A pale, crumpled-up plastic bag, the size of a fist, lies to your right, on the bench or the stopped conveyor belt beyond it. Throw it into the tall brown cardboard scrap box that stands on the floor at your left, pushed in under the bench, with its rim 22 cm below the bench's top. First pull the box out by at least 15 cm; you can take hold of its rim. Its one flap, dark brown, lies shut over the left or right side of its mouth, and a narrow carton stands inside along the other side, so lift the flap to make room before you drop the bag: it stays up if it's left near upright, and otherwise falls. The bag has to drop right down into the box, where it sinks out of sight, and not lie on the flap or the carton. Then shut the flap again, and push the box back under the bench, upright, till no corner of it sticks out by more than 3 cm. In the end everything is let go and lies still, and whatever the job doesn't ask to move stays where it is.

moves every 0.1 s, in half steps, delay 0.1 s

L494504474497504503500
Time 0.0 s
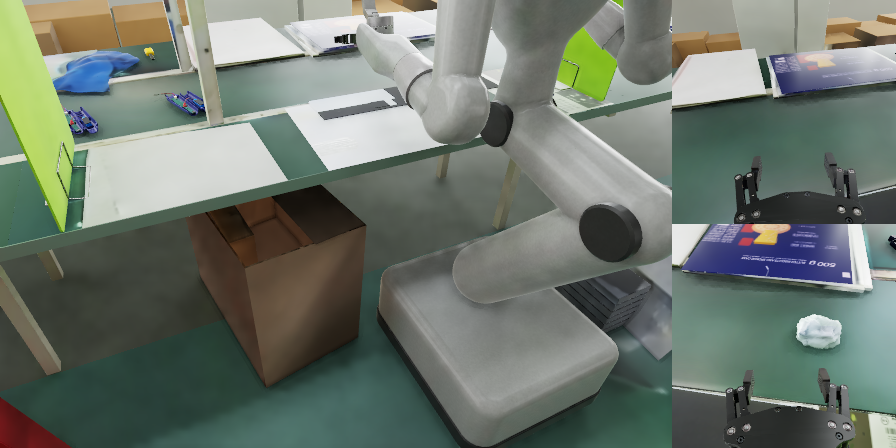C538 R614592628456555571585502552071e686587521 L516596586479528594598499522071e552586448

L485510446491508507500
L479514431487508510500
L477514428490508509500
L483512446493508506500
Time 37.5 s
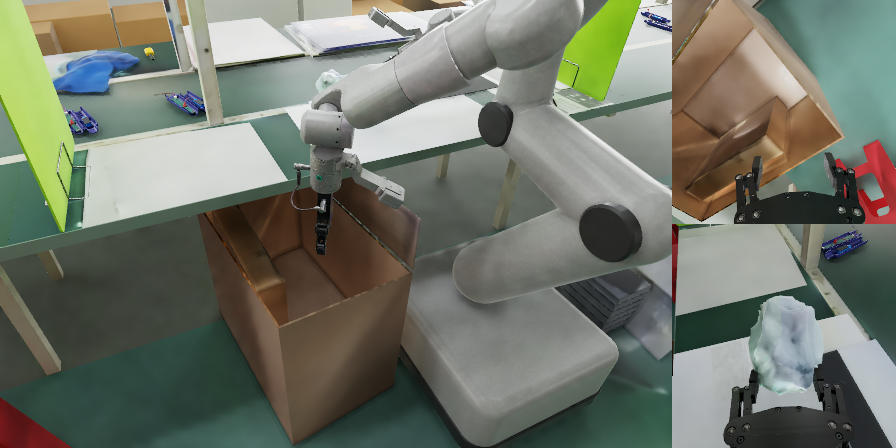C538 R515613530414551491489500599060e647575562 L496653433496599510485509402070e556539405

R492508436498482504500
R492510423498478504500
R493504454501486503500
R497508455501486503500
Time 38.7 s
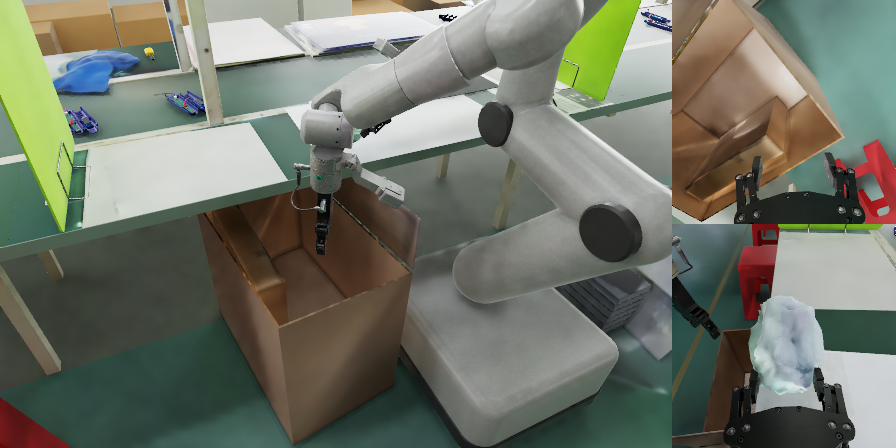C538 R515621492420544459454500589060e639577555 L496653433496599510485509402070e556539405

R512520429498482504500e490518466
R511520427497482503500
R509518441497486503500
R510514450497486503500
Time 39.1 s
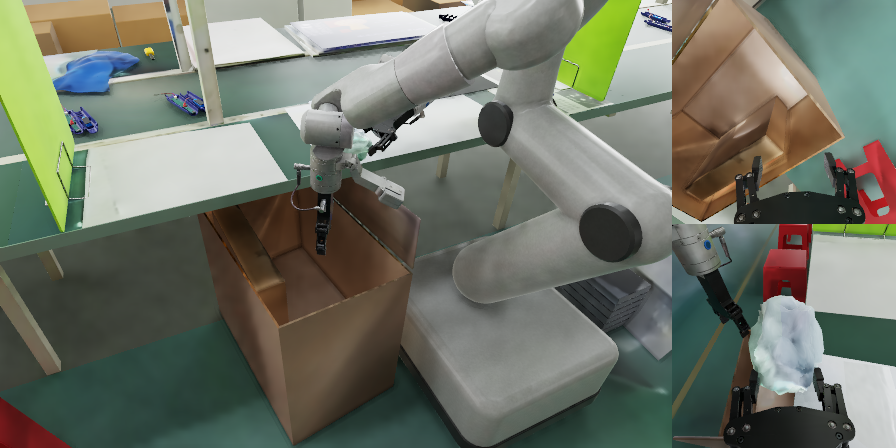C538 R518625479425541449444500583060e637579550 L496653433496599510485509402070e556539405

R509516456499486502500
R508514460499488502500e498512473
R507508468499492502500e504514474
R506506474497496501500
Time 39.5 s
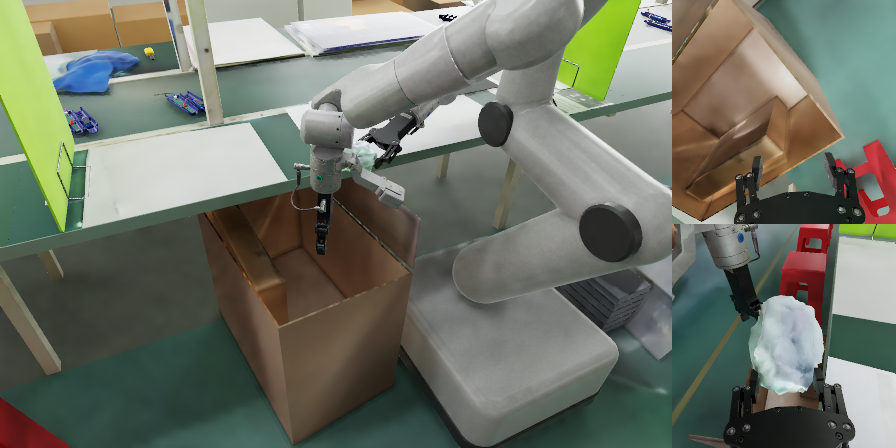C538 R520628471429540442437500578060e635580546 L496653433496599510485509402070e556539405

R505504478499494502500
R506506481499494502500
R504504484499494502500
R504504484
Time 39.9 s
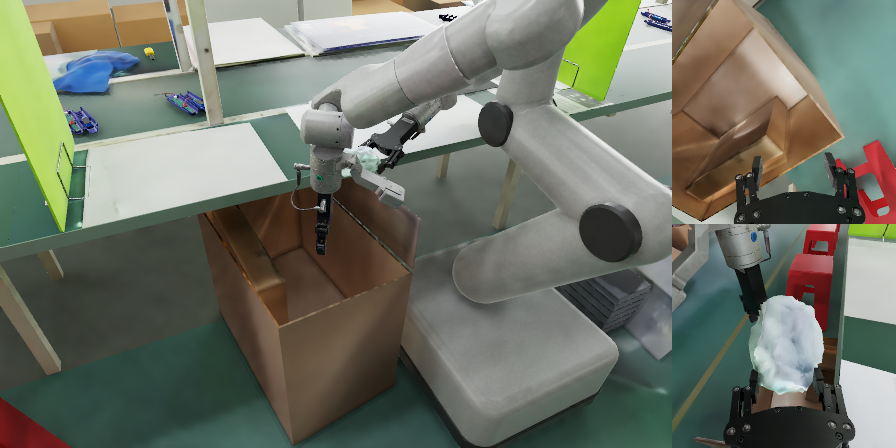C538 R521630467430538439434501575059e636581544 L496653433496599510485509402070e556539405

R502504484499496502500e506510481
R505504483499494502500e507512477
R503502488
R500500496
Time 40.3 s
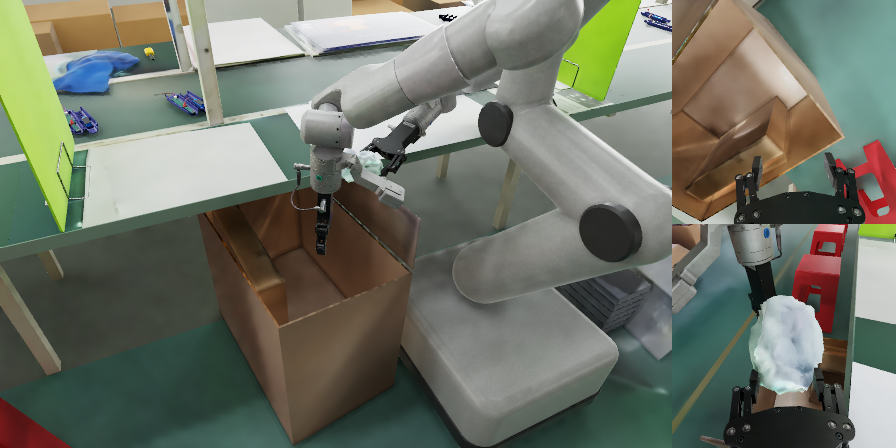C538 R522631465432538437432500573059e636583541 L496653433496599510485509402070e556539405

R497498497
R497496497
R499496497
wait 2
R498498499500500500514
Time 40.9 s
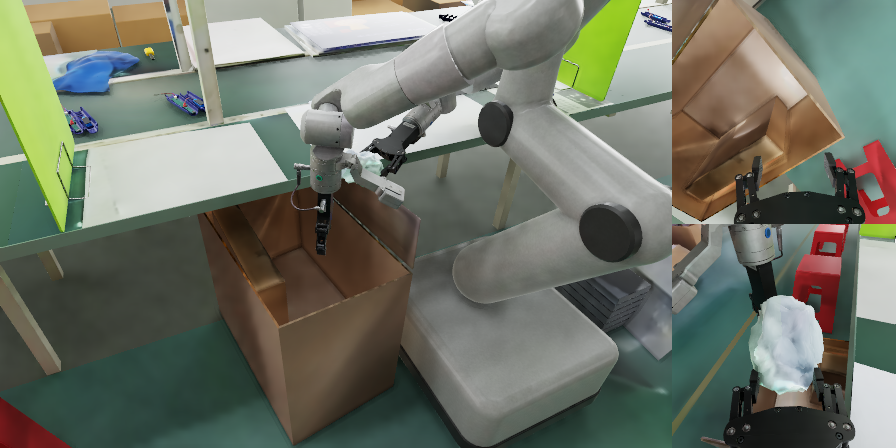C538 R522631465432538437432500573059e636583541 L496653433496599510485509402070e556539405

R498498499500500500512
R500500500500500500508
hold
hold
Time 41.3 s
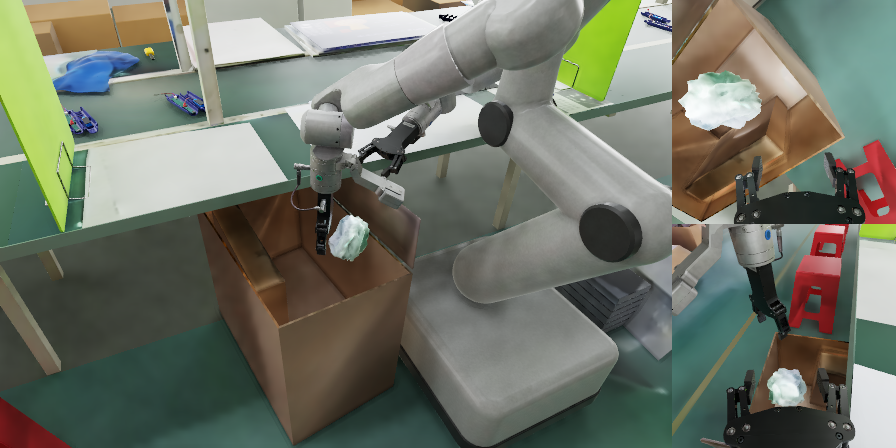C538 R522631464432538437432500573069e636583541 L496653433496599510485509402070e556539405

hold
hold
hold
hold
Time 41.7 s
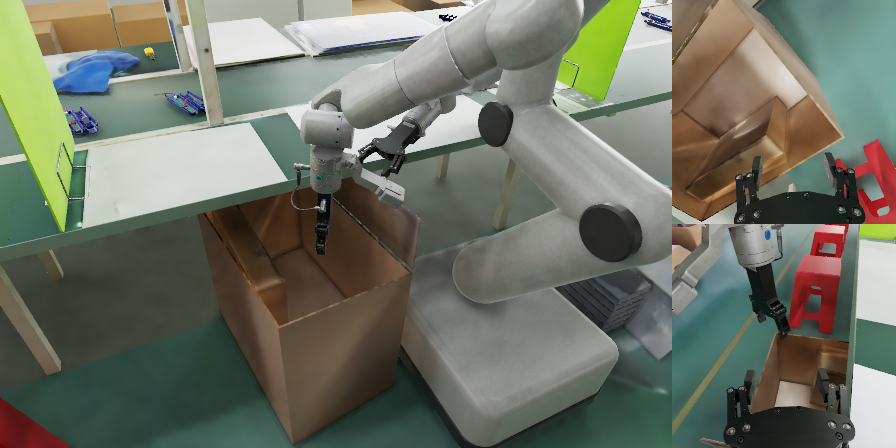C538 R522631464432538437432500573069e636583541 L496653433496599510485509402070e556539405

hold
hold
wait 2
R499494508500502500500
R499490519501504498500
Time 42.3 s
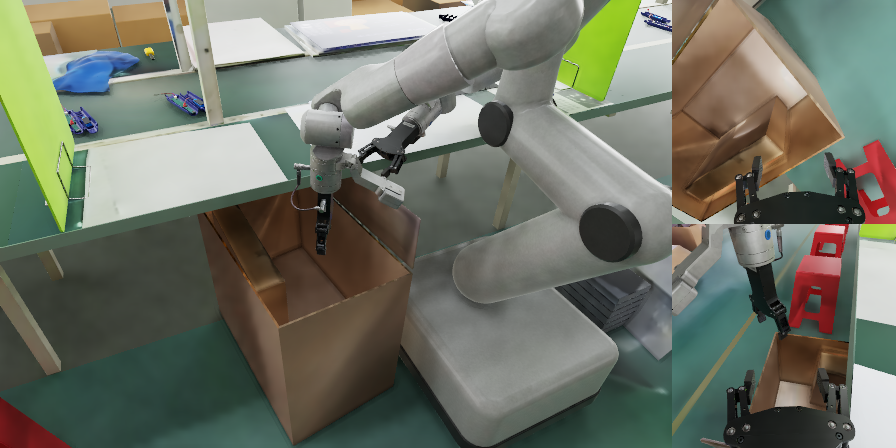C538 R522630464432538437432500573069e636583541 L496653433496599510485509402070e556539405

R497478540503508497500
R494468556503512497500
R494464567503514497500e530502521 L513498510501500498500
R497468570503516497500e534502518 L525498519503500497500
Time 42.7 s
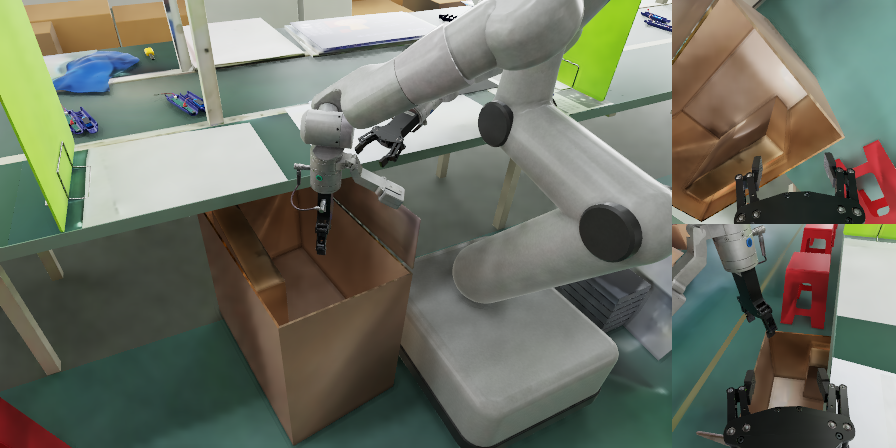C538 R521626472429541442437500577069e639582545 L496653433496599510485509402070e556539405

R500472563502514496500 L530496523
R504476564502514496500 L543494528502500494500
R503474572503516497500 L554494537506500491500
R505476573503516497500 L559494541507500492500
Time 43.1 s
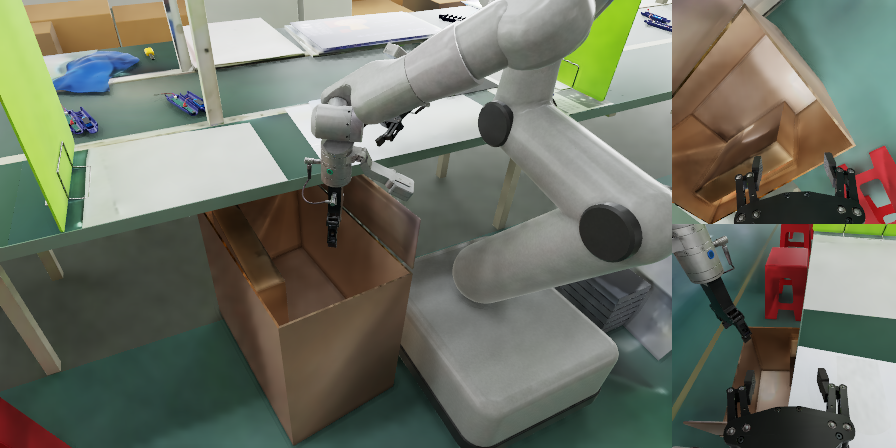C538 R521620486425544450445501584069e645582549 L503652439499599513486512402070e560540405

R503486546501510498500 L537496521
R504488547502510496500 L536494523502500496500
R507484561502514496500 L547492532502502494500
R506480576503518497500 L558492543506502491500
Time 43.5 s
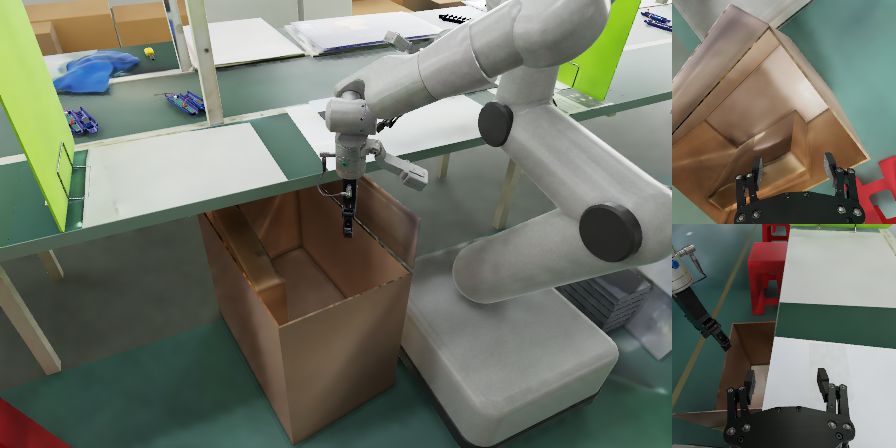C538 R522617497422546458453501588069e650582552 L511651445502599515486515402070e565539405

R506490550502512496500 L540496525504500495500
R506486548501510498500 L540496525504500495500
R508484564502514496500 L549494533504500495500
R508482577502518496500 L556492542505500493500
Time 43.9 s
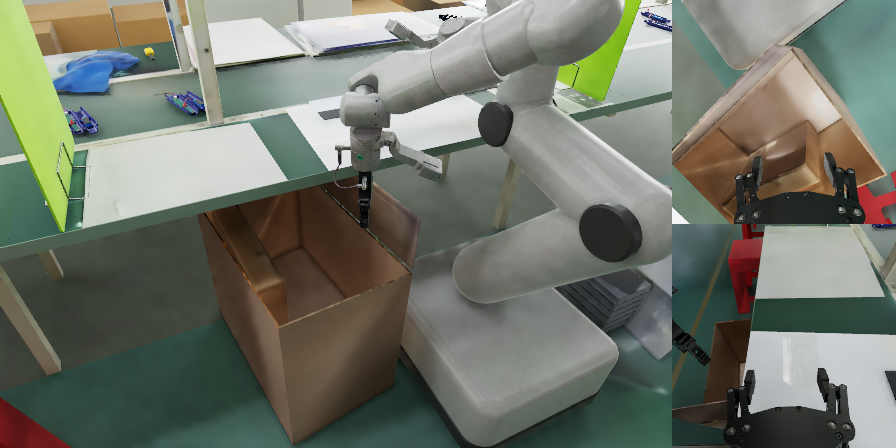C538 R524614508420548466461501592069e654581554 L520650452506598519486519403070e569539406

R506488550501512498500 L539494527504500495500
R511490548502512496500 L534496523503500497500
R516488561502516494500 L541498526502500496500
R518484572502518496500 L549498533502500494500
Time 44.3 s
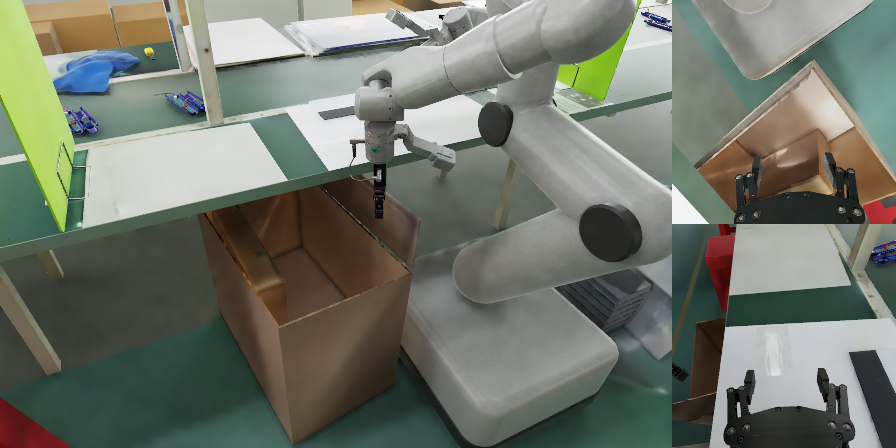C538 R526611520418551475471500596069e658580556 L528649458508597521487522403070e573539407

R512492544501510498500 L532500522
R517494544501512498500e523504492 L525504519
R526492558500518496500e531506489 L527510518e502500501
R530492569500520496500 L532510522e504500502
